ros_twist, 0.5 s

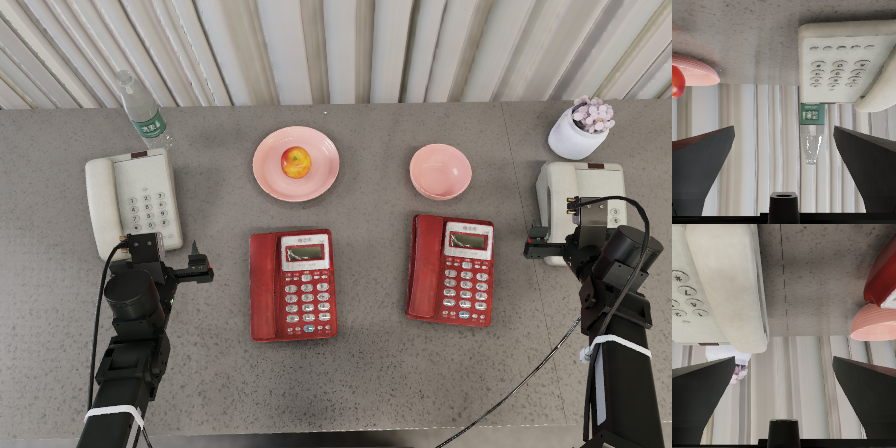R 493 -392 127, 80 3 -59, -3 100 1, 84. L 416 307 125, 87 12 -48, -14 99 -2, 84. Camera 152 5 892, 39 1 -92, 4 -100 1

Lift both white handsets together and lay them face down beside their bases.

right_twist: {linear: {x: 0.089, y: -0.055, z: -0.003}, angular: {x: -0.01, y: 0.19, z: 0.00}}
right_gripper: {position: 0.084}
left_twist: {linear: {x: 0.063, y: 0.020, z: 0.000}, angular: {x: -0.01, y: 0.17, z: 0.03}}
left_gripper: {position: 0.084}
